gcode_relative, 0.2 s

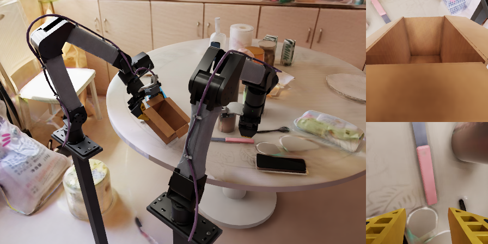R 391 -212 73, 15 17 -97, 87 44 21, 44. L 231 81 95, 3 -76 -65, -100 -6 2, 72. Camera -427 -637 730, 61 54 -57, 66 -75 0

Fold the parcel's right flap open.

T1 G91 G1 X0.0 Y0.0 Z0.0 A0.0 B0.0 C0.0 S42.8
T2 G91 G1 X-8.5 Y-13.3 Z-22.0 A-5.5 B-0.2 C1.6 S56.2
